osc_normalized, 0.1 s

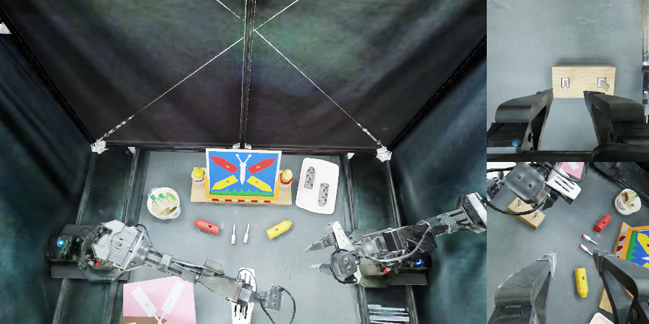R -61 -184 334, -11 77 -63, 85 41 34, 39. L -153 -23 131, -4 -21 -98, -99 12 2, 33. Camera -217 18 1244, 43 -2 -90, 2 -100 3

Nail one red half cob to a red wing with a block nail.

[0.000, -0.001, -0.003, 0.000, 0.000, 0.000, -0.15, -0.002, 0.001, -0.021, 0.000, 0.000, 0.000, 0.07]
